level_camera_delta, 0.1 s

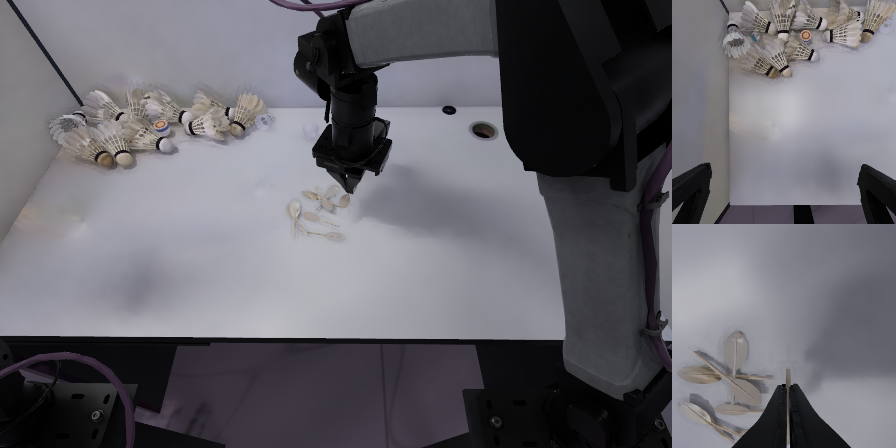R 20 450 387, 1 100 -1, 92 -1 -38, 1. L -398 188 330, 1 88 47, 100 1 -4, 90. Camera 495, -1 82 57, 100 1 0

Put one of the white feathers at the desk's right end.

R498500502501500501499
